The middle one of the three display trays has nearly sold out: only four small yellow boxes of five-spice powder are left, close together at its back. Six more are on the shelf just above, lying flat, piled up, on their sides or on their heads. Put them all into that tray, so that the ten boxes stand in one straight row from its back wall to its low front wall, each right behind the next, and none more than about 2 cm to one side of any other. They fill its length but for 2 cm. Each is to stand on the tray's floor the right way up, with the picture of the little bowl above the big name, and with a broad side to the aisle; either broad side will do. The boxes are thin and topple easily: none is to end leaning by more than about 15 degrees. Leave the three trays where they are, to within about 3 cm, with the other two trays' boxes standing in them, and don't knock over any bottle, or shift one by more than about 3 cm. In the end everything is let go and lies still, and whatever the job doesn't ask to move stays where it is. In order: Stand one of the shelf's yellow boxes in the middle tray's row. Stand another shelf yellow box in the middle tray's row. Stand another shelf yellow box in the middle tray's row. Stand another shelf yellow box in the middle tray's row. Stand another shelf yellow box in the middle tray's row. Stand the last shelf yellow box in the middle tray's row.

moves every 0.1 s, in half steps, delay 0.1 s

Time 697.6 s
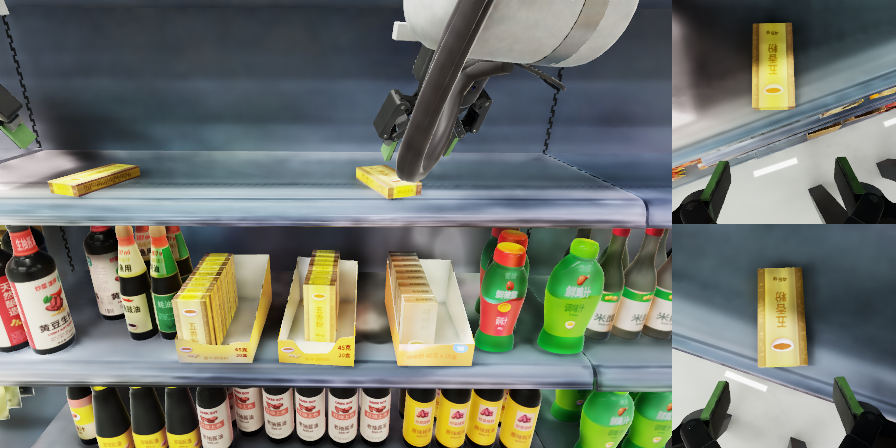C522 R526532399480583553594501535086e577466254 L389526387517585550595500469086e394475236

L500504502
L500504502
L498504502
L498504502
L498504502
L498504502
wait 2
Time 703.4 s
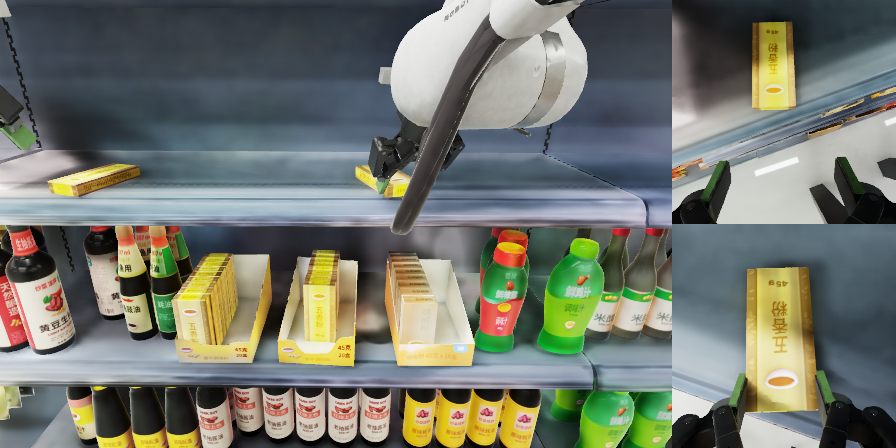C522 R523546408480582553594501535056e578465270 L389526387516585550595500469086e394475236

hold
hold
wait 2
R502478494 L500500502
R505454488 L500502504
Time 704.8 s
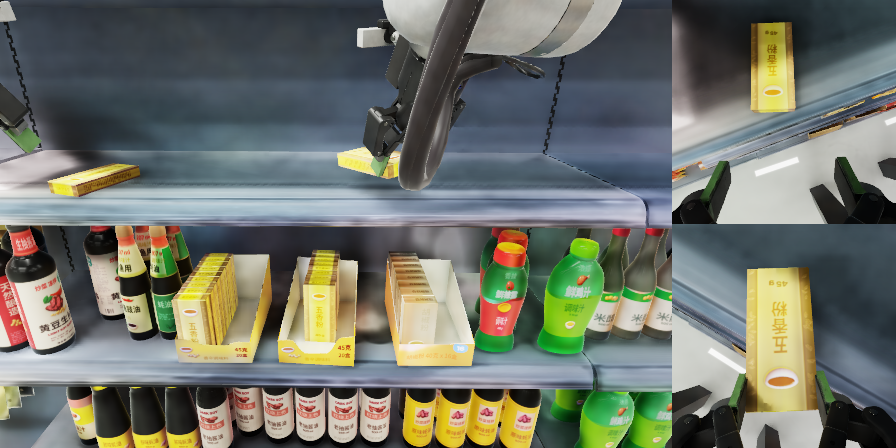C522 R518533390480586547583489555056e578466252 L389527388516585550595500469086e394474237

R482502442498452476490 L501502512
R482508450498450476490 L501502512496498500500
R481516462498450476490 L499502512
R480520472500450476490 L499500514
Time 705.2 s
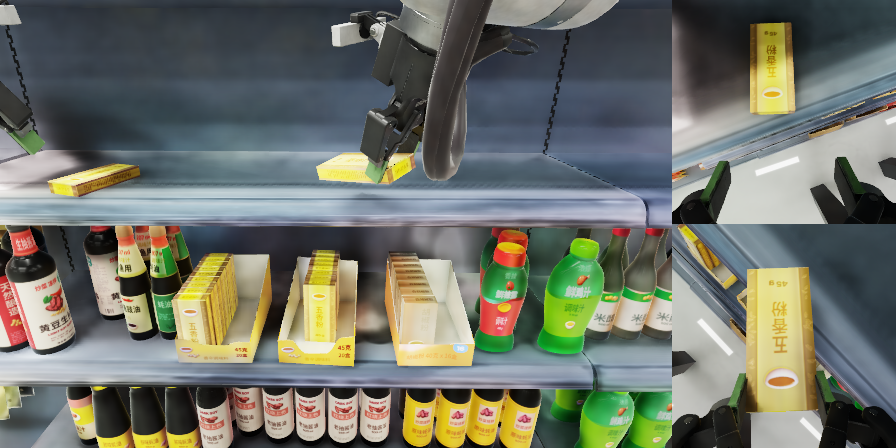C522 R515532380479589541564481574056e580467247 L390528389516585550595501468086e394474238

R483526483502452474490 L497498514
R485530491502452474490 L497498516
R486538501502452472490 L497498516
R485542509502450470490 L497498516
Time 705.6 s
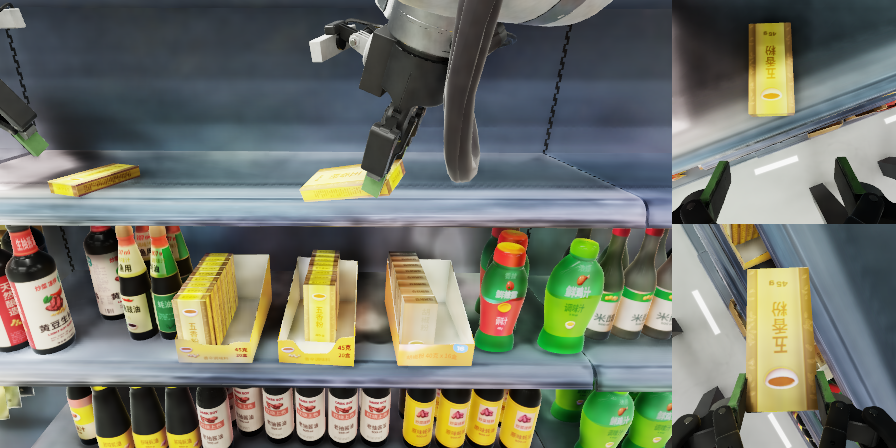C522 R512535375480591537541474587056e582467246 L390529390516585549595500468086e394473239

R485548517504450470490 L497496516
R482550523504452470490 L497496516
R482552529506452470490 L495496516
R479554534508452471490 L495496518
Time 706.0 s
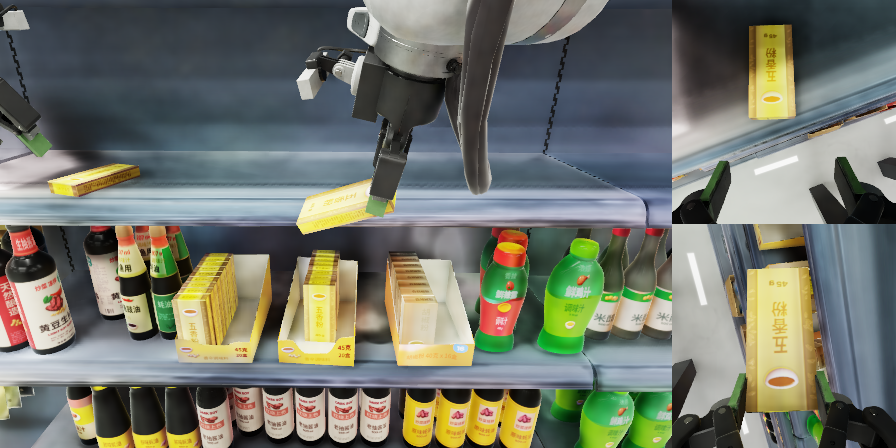C522 R512541374485593534514468594056e583466250 L390529391516585549595500469086e394473241

R475554538510452471490 L495498518
R473556540512452471490 L497498518
R473556540514452471490 L497498516
R475558540514454471490 L497498516
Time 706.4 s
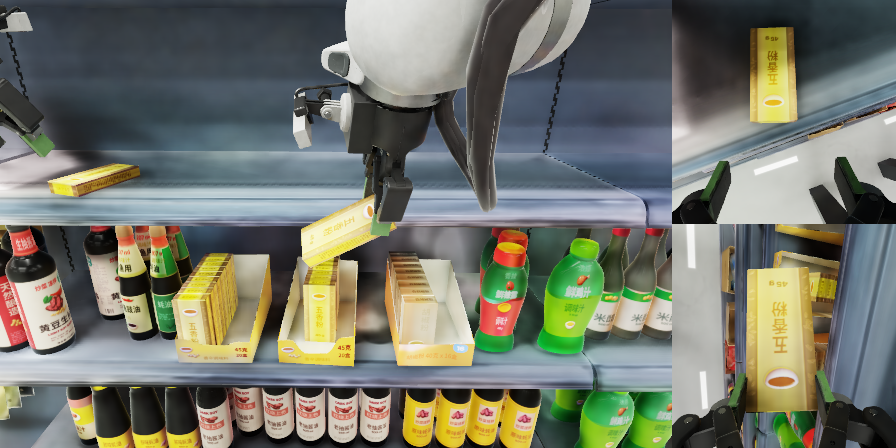C522 R511548376492593535486464592056e582465256 L390530393516585549595500469086e394472242

R477558540516454471490 L495496516
R479560540516454471490 L495496516
R481560539516454471490 L495496516
R479558536516454473490 L497498518
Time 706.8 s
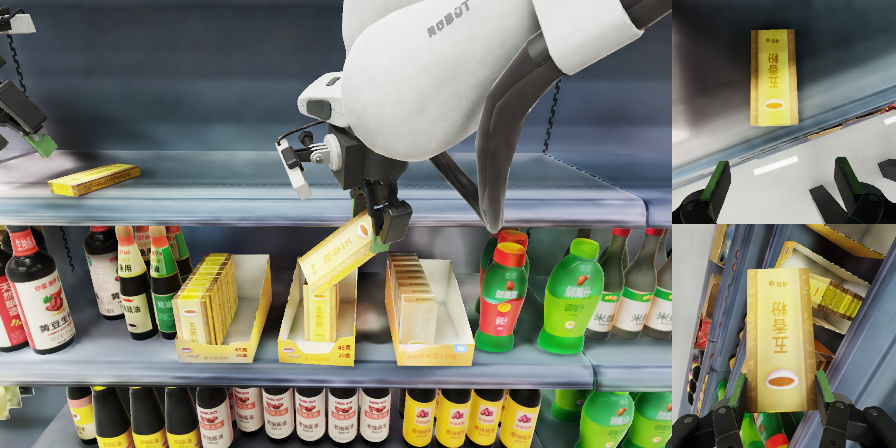C522 R510555379499591541460463584056e581464262 L390530394516586549595500469086e394471243

R477556534518454473490 L497498518
R475554532518454473490 L497498518500500500500
R473554532518454473490 L495498516
R469552532518454475490 L495498516
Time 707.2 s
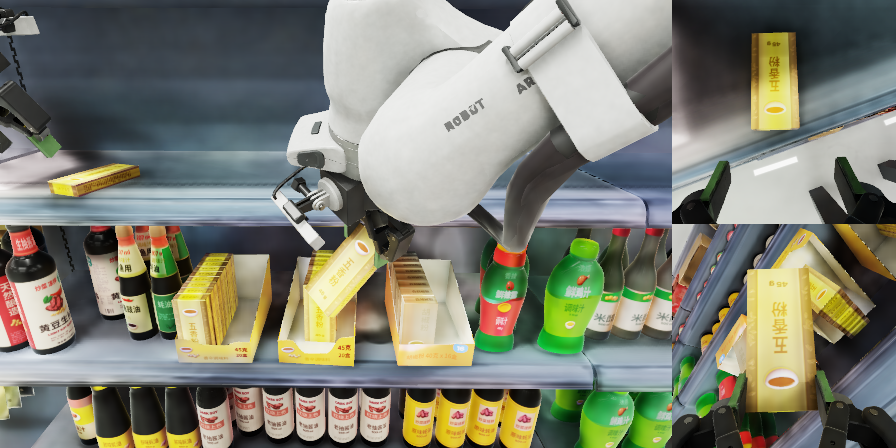C522 R510563383505587549436465569056e579464268 L391531395516585549595500469086e394471245

R463550533520456477490 L495498516
R457548533520458477490 L495498516
R449546530520460477490 L495498516
R442542530520460479490 L495498516
